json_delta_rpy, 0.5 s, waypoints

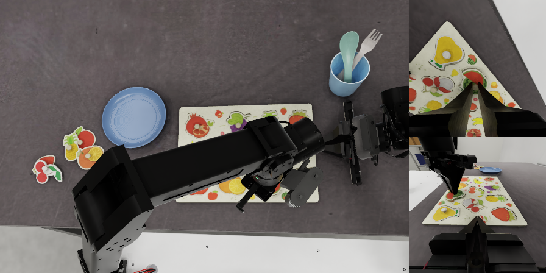R 266 -110 13, -3 93 -37, 100 3 0, 0. L 189 -8 26, 0 1 -100, -79 62 0, 11. Camera -3 1 842, 33 14 -93, 4 -99 -13

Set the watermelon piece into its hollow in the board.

{"right": {"position": {"x": 0.1, "y": -2.9, "z": -7.6}, "rotation": {"roll": -2.4, "pitch": 0.2, "yaw": -0.5}}, "left": {"position": {"x": -1.2, "y": -0.9, "z": -5.6}, "rotation": {"roll": -0.2, "pitch": 0.2, "yaw": -0.3}, "grip": 0.00}}
